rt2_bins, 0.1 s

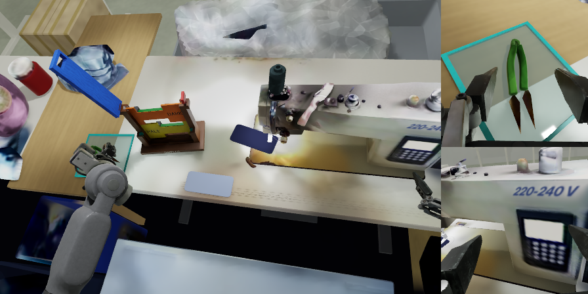R 421 -338 220, 93 24 -27, 25 -97 -1, 88. L 522 565 74, 55 59 -60, 79 -59 14, 59. Camera 154 -2 870, 44 18 -88, 8 -98 -16

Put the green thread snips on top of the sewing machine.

0 128 128 128 128 128 128 0 129 128 125 132 131 128 82
